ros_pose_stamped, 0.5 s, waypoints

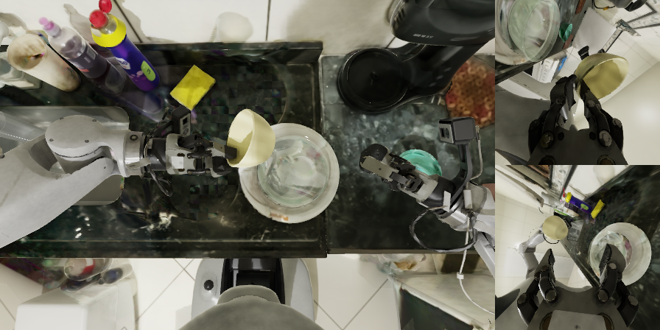R 388 -200 396, 52 83 -17, 32 -38 -87, 89. L 390 45 392, 3 -97 -25, 51 -20 84, 6. Camera 294 0 857, 17 3 -99, 1 -100 -3
right_pose: {position: {x: 0.3885, y: -0.2005, z: 0.3963}, orientation: {x: -0.765, y: 0.025, z: -0.324, w: 0.556}}
right_gripper: {position: 0.0891}
left_pose: {position: {x: 0.3905, y: 0.0450, z: 0.3921}, orientation: {x: 0.760, y: 0.218, z: -0.152, w: 0.593}}
left_gripper: {position: 0.0065}

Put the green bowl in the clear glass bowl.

right_pose: {position: {x: 0.3795, y: -0.2282, z: 0.3842}, orientation: {x: -0.794, y: 0.067, z: -0.303, w: 0.523}}
right_gripper: {position: 0.0829}
left_pose: {position: {x: 0.3908, y: 0.0529, z: 0.3873}, orientation: {x: 0.797, y: 0.208, z: -0.134, w: 0.551}}
left_gripper: {position: 0.0000}
